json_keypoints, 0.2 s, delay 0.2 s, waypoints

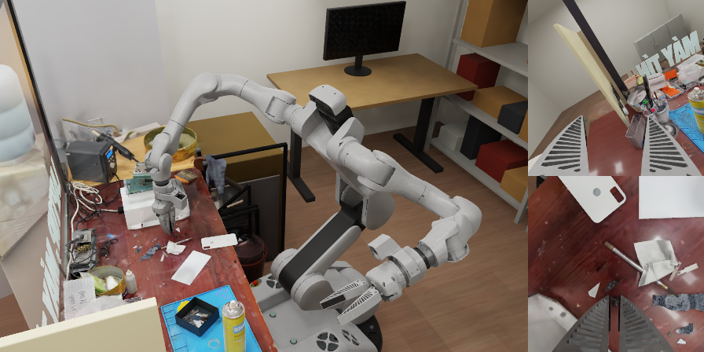R 484 -353 22, 0 0 -100, 84 55 0, 14. L 400 555 410, 95 -11 -29, -25 -82 -52, 99. Base. Camera 912 1075 1275, -43 -70 -56, -85 53 0
{"right": {"points": [483.4, -352.9, 142.4, 469.5, -362.1, 22.3, 498.0, -343.5, 22.4]}, "left": {"points": [285.8, 567.9, 444.4, 385.2, 506.5, 379.0, 414.9, 603.4, 441.0]}, "base": [0.0, 0.0, 0.000]}

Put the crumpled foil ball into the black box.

{"right": {"points": [484.2, -353.3, 154.5, 471.0, -361.8, 34.6, 496.7, -345.2, 34.4]}, "left": {"points": [286.5, 568.2, 444.8, 385.5, 506.4, 378.8, 415.6, 604.2, 440.7]}}
